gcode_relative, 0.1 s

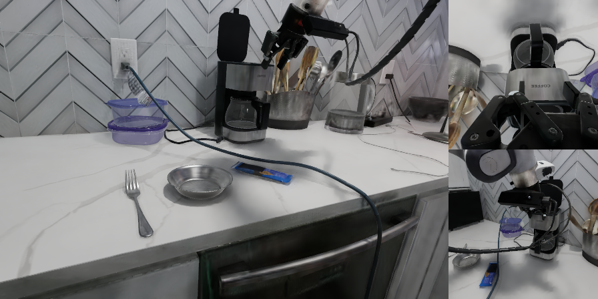R 667 -239 249, 52 3 -85, -3 100 2, 55. Camera 49 325 262, 79 -53 -32, -54 -84 6

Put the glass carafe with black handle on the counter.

G91 G1 X-0.7 Y0.1 Z-13.1 A0.0 B0.7 C0.3 S54.9
